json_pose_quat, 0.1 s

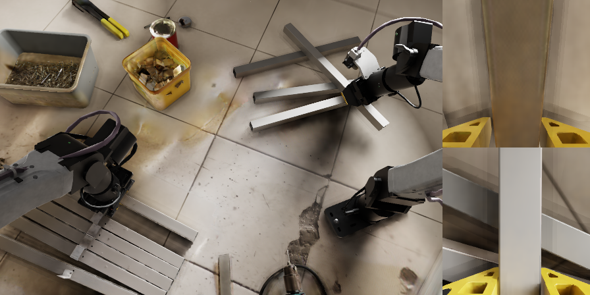R 280 -508 36, 40 10 -91, 22 -97 -1, 22. L 227 134 12, 0 2 -100, 68 -73 -1, 32. Camera 0 -12 683, 36 -17 -92, -36 -93 3
{"right": {"position": [0.280, -0.508, 0.036], "rotation": [0.028, -0.971, -0.109, -0.210], "gripper": 0.022}, "left": {"position": [0.227, 0.134, 0.012], "rotation": [0.008, -0.931, -0.366, -0.003], "gripper": 0.032}}

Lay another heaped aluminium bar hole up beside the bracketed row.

{"right": {"position": [0.283, -0.510, 0.050], "rotation": [0.021, -0.970, -0.107, -0.218], "gripper": 0.000}, "left": {"position": [0.229, 0.131, 0.028], "rotation": [0.000, -0.931, -0.366, -0.004], "gripper": 0.038}}
